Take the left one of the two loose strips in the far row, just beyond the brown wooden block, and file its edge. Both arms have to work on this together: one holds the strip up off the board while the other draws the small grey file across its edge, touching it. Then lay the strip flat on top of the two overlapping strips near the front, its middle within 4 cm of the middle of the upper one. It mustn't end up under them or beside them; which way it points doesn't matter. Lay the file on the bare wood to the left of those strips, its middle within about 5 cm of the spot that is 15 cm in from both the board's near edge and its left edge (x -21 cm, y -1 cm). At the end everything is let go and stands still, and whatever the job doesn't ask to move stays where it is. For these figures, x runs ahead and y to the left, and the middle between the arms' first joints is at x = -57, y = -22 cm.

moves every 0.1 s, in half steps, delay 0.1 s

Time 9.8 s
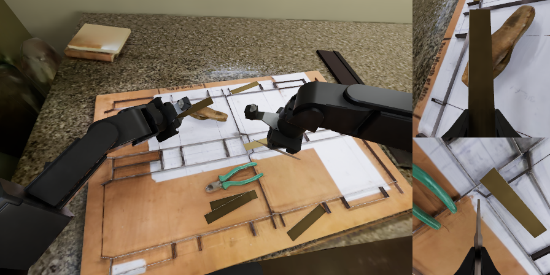C559 R550605306497600503546499589005e618532268 L489607329548556568544552427023e420572235

R458464532502536505496 L527508433522528509490
R455462533502536505496e451466512 L527510433521526511490
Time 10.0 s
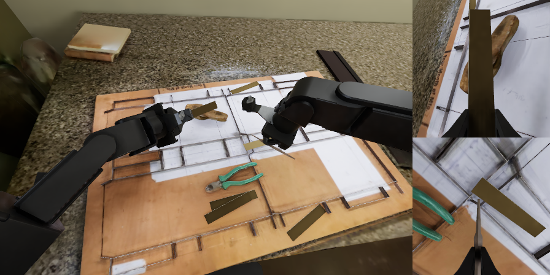C559 R546603309496600503561500579005e613531270 L492607322553550569533562429023e417573231

R455460535504536506496e448462510 L523506436524526510490
R459460539506536501496 L526506435525528508490
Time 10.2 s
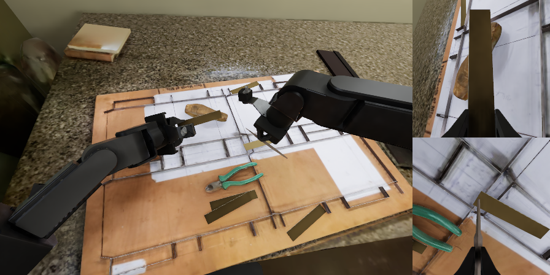C559 R542601312496600505571499570005e608529271 L494606317557545569524571434023e415573228

R451470529501536503496 L522510433522526509490
R441472520500536504496 L522510433522526509490
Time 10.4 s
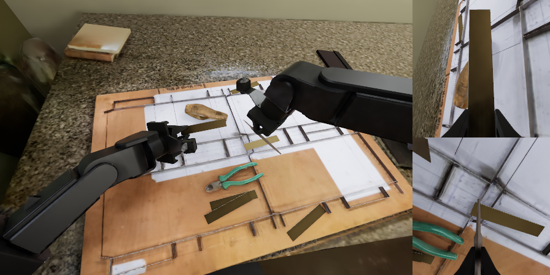C559 R540600314497600506578499562005e604528272 L495606313560542568518576437023e413573226

R424474509500532504496 L522508438520524509490
R418480498498528504496e420484509 L520508443517520507490e488512473
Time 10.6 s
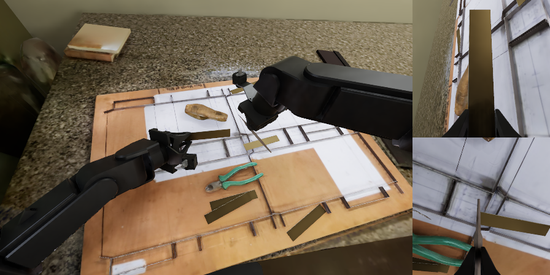C559 R531598315497600506587500549005e596528274 L498606307565538566508583445022e412574223

R429486493498522504496e429484504 L516508452513516506490e491512476
R434482498502520501496 L509508469504508502490
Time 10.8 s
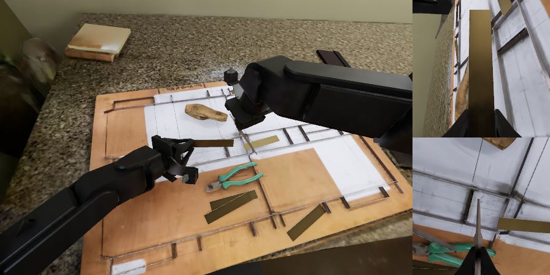C559 R525599313497600505589500545005e590528274 L500608303568537563504584446022e411574222

R437482499500524500496 L499498491
R437482499499522502496 L496498498
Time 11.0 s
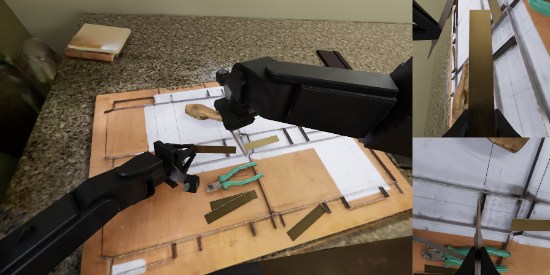C559 R521598314499600506594499535005e584527274 L500608302568537563503585447022e411575221

R444486493498514504496 L496498498
R465496489498510504496 L496498498
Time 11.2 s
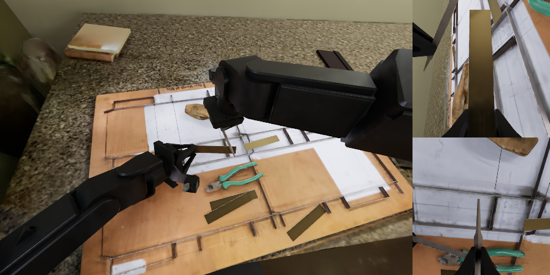C559 R515597312499600506595499532005e579527274 L500608302568537563503585447022e411575221

R480504487499510502496 L496498498
R481508483498506504496 L496498498
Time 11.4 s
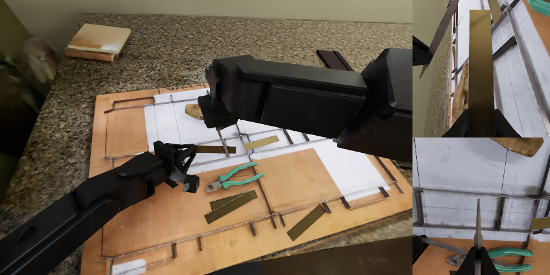C559 R515597313500600507596498527005e577528274 L500608302568537563503585447022e411575221

R475512476497502503496
R479510478e483502499
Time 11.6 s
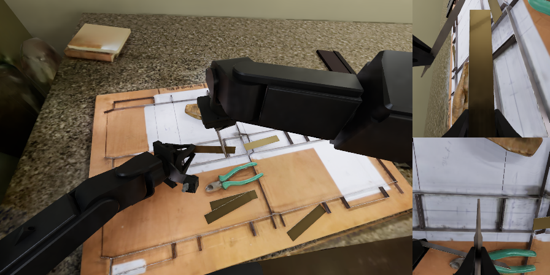C559 R514599312500600507597499524005e576528274 L500608302568537563503585447022e411575221

R478508480495502502496
R484504482
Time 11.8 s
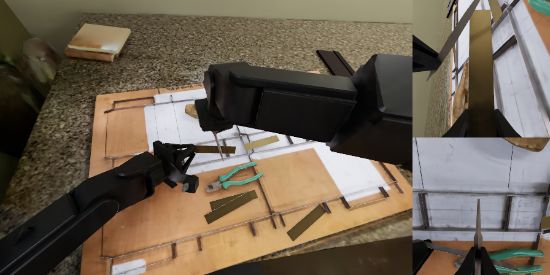C559 R512600310499600506597500524005e575529274 L500608302568537563503585447022e411575221

R485506485497502501496
R487508486
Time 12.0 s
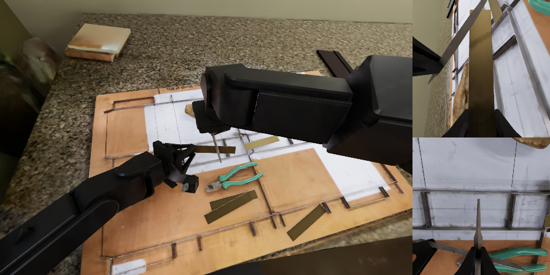C559 R511600310499600507597499523005e574529274 L500608302568537563503585447022e411575221

R487506486
R490502487
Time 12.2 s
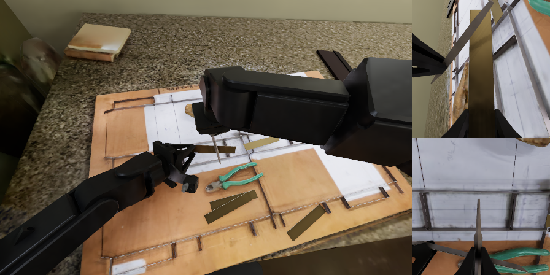C559 R511601309500600506597499523005e573530274 L500608302568537563503585447022e411575221

R493498491
R493498491
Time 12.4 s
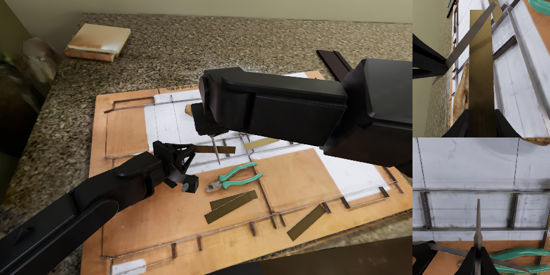C559 R511601310500600506597499522005e573530274 L500608302568537563503585447022e411575221

R493500491
R493498491
R494498493
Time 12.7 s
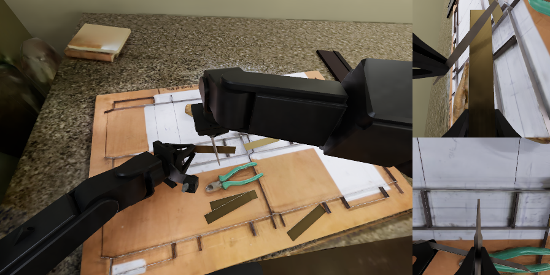C559 R511601309499600506597499522005e573530274 L500608302568537563503585447022e411575221

R493498495
R494498498
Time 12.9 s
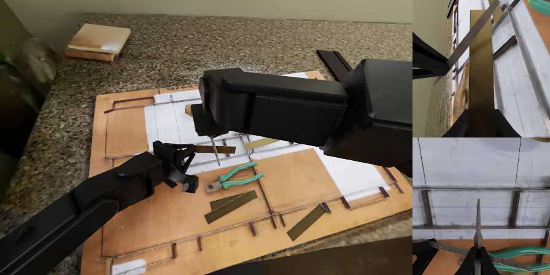C559 R510601309499600505597500523005e573530274 L500608302568537563503585447022e411575221

R496498498
hold
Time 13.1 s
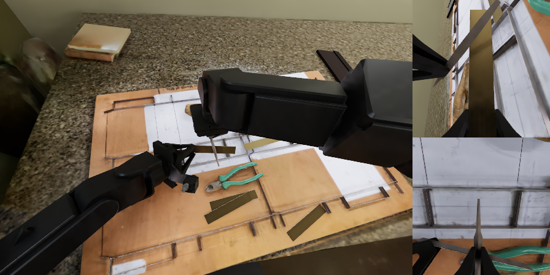C559 R510601308499600505597500523005e573530274 L500608302568537563503585447022e411575221

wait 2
R500504500
R500508500
R500512500
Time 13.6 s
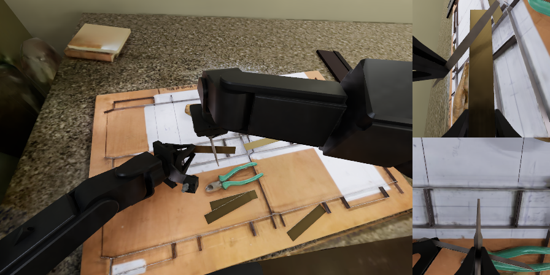C559 R510601309499600506597500523005e573530274 L500608302568537563503585447023e411575221

R501516498
R500516500
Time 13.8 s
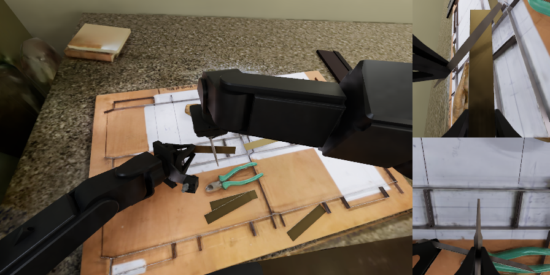C559 R510602308499600505597500523005e573530274 L500608302568537563503585447023e411575221

R500514500
R501514503
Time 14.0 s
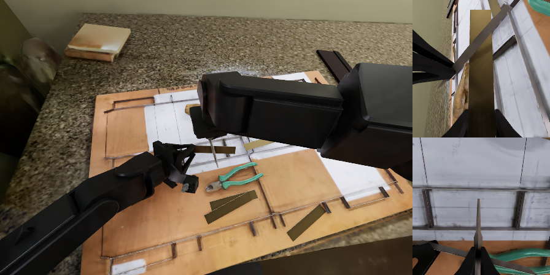C559 R510603308499600505597500523005e573531274 L500608302568537563503585447023e411575221

R501516503
R503516503
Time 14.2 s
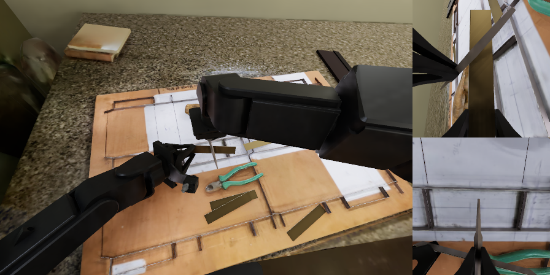C559 R509604308498600505597500523005e573532275 L500608302568537563503585447023e411575221

R503516503
R503516503
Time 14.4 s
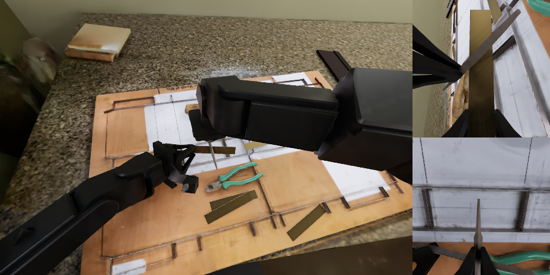C559 R509605307498600505597501524005e573532275 L500608302568537563503585447023e411575221

R503520503
R500500500500500500496 L501496503
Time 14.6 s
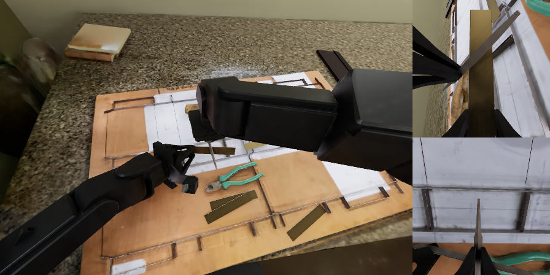C559 R509605307498600505597501524005e573533275 L499609302568538563503584446023e410575221

R500500500 L501494503
L501494503
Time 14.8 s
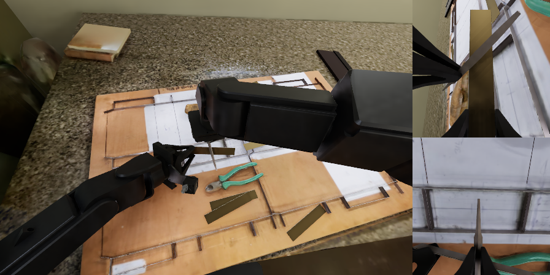C559 R509605307498600505597501524005e573533275 L499609302568537563503584447023e410575221

R502500505 L502496501
R504502517503502499496
R504504530503504497496
R503504538503506497496
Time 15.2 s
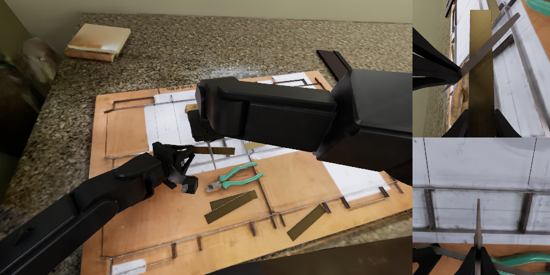C559 R508605308497600504597502524005e572533275 L499608302568537563503585447023e410575221

R502502542503504497496
R504502541
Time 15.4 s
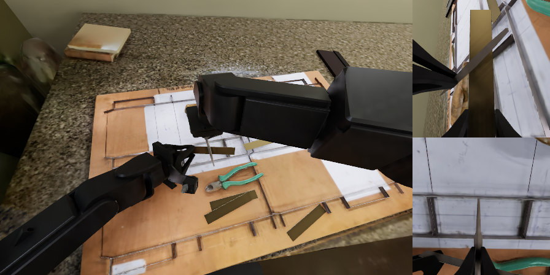C559 R507605311497600504597502524005e570533274 L499608302568537563503585447023e410575221

R505502544503504497496
R503498543503504497496
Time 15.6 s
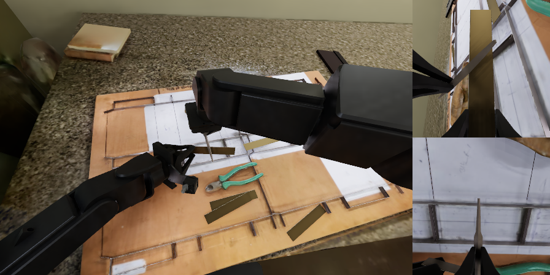C559 R506605315497600505597502524004e567533274 L500608302568537563503585447023e410575221

R504494541503506497496
R505480533503504497497
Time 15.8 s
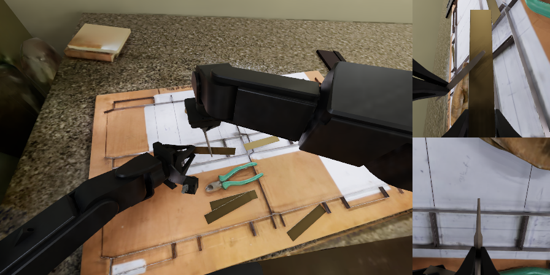C559 R506604317497600504597502524004e565533274 L500608302568537563503585447023e410575221

R508468527
R514474497505504498497
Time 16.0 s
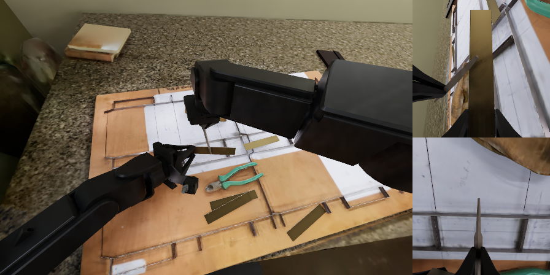C559 R506604318498600502597502524004e565532273 L500608302568537563503585447023e410575221

R519476471507502499497
R516492442
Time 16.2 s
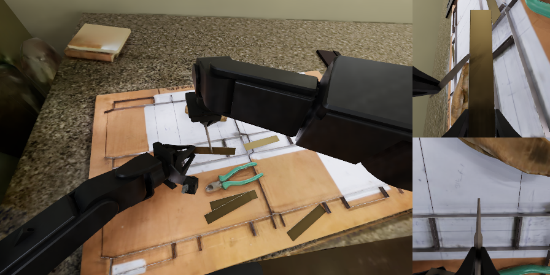C559 R507602314499600506598500521004e568531274 L500608302568537563503585447023e410575221

R522502440
R514508462
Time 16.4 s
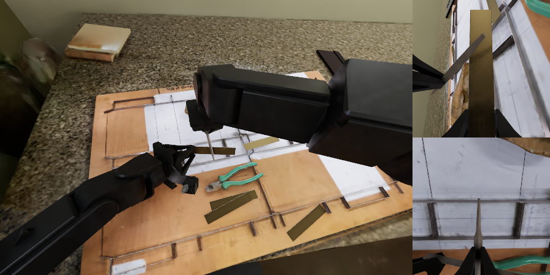C559 R509602310499600506598500521004e570531274 L500608302568537563503585447023e410575221

R508516482
R506516501
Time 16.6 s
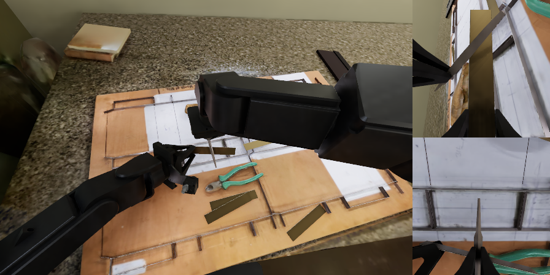C559 R508602308499600507597500523004e572531274 L500608302568537563503585447023e410575221

R509522504
R508520517
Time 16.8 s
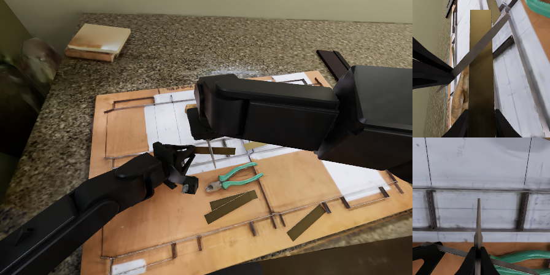C559 R508604307498600506597500524004e572532274 L500608302568537563503585447023e410575221

R506514527
R506506537501506498497
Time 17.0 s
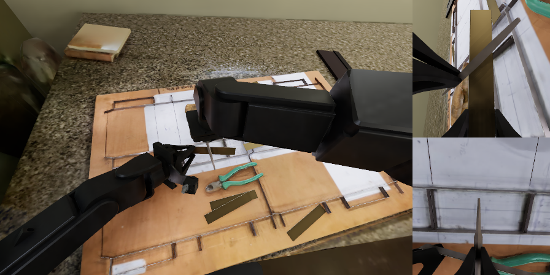C559 R508605310497600505597502524004e571533274 L500608302568537563503585447023e410575221

R503506538502504496497
R501504539
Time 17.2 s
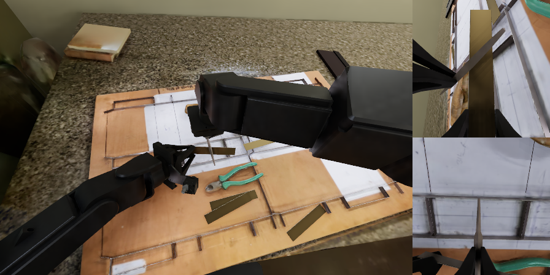C559 R507605312497600505597502524004e570533274 L500608302568537563503584447023e410575221

R502504540503504497497
R506498542503506497497
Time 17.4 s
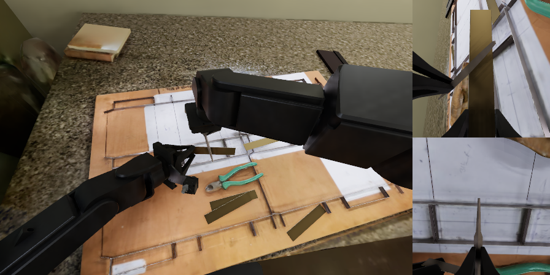C559 R506605314497600505597501524004e568533274 L500608302568537563503585447023e410575221

R504494541502506496497
R505482535
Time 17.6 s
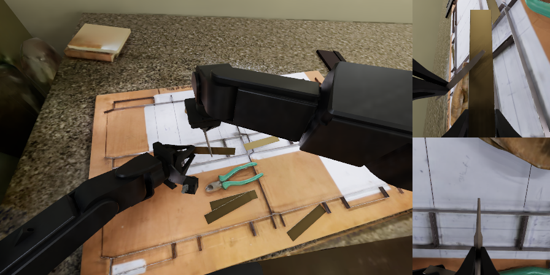C559 R506604317498600504597501524004e566533274 L500608302568537563503585447023e410575221

R505468528
R515474496
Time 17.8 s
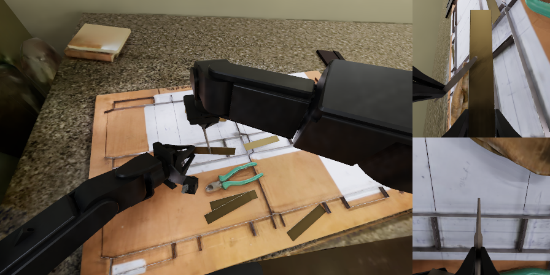C559 R506604318498600503597501523004e564532273 L500608302568537563503585447023e410575221

R519476471507502499497
R519492445
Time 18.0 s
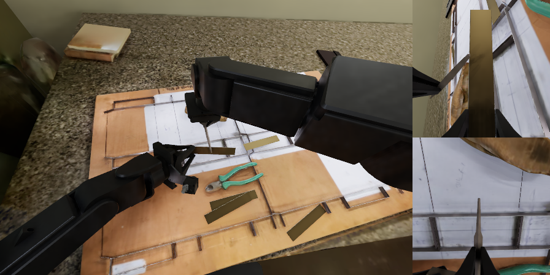C559 R507602314500600506598499521004e567531274 L500608302568537563503585447023e410575221

R522502440
R515508461
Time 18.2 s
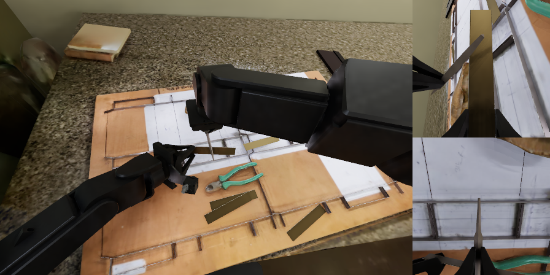C559 R509602309499600506598499522004e571531274 L500608302568537563503585447023e410575221

R507516479
R507518499
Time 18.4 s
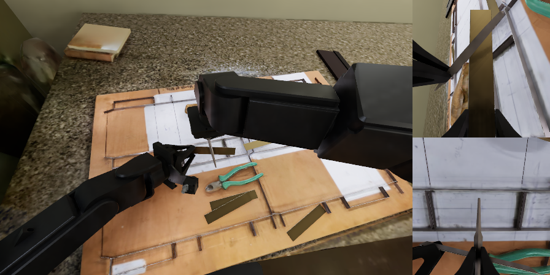C559 R508602308499600507597499523004e572531274 L500608302568537563503585447023e410575221

R508522506
R508520517
